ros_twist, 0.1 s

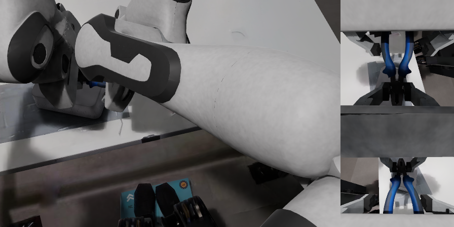R 660 45 159, 8 47 -88, 99 -17 -1, 78. L 679 107 159, -2 -18 -98, -99 17 -1, 21. Camera 194 9 837, 46 -10 -88, -21 -98 0

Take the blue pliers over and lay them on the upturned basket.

right_twist: {linear: {x: -0.006, y: -0.014, z: 0.018}, angular: {x: 0.00, y: 0.00, z: 0.00}}
right_gripper: {position: 0.078}
left_twist: {linear: {x: 0.000, y: 0.000, z: 0.000}, angular: {x: 0.00, y: 0.00, z: 0.00}}
left_gripper: {position: 0.000}
